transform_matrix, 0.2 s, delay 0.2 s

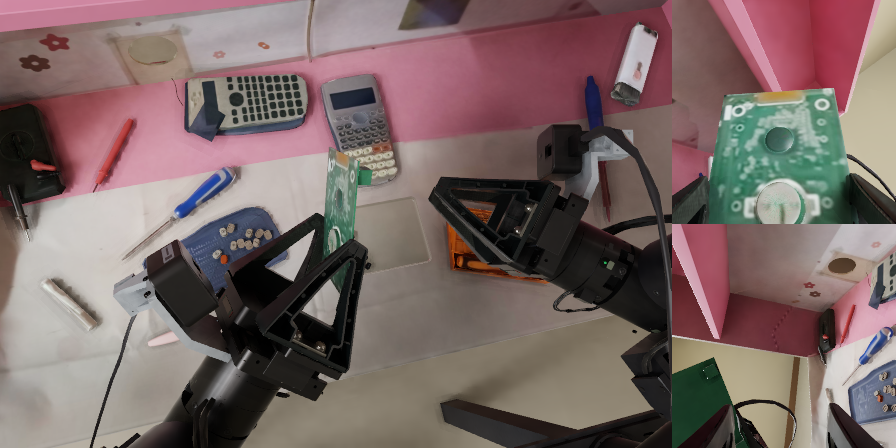R 303 -119 214, 65 76 -8, 14 -22 -97, 46. L 272 -2 254, 67 -69 29, -54 -18 82, 66. Camera 203 42 582, 24 -16 -96, -21 -97 10
right matrix: 0.752 0.137 0.645 0.303 -0.613 -0.216 0.760 -0.119 0.243 -0.967 -0.078 0.214; gripper: 0.046
left matrix: 0.510 -0.543 0.667 0.272 0.704 -0.182 -0.686 -0.002 0.495 0.819 0.290 0.254; gripper: 0.066

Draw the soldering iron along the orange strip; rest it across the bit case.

right matrix: 0.767 0.126 0.630 0.310 -0.544 -0.394 0.741 -0.162 0.342 -0.910 -0.234 0.210; gripper: 0.045
left matrix: 0.524 -0.756 0.391 0.257 0.437 -0.155 -0.886 -0.004 0.731 0.636 0.250 0.232; gripper: 0.025
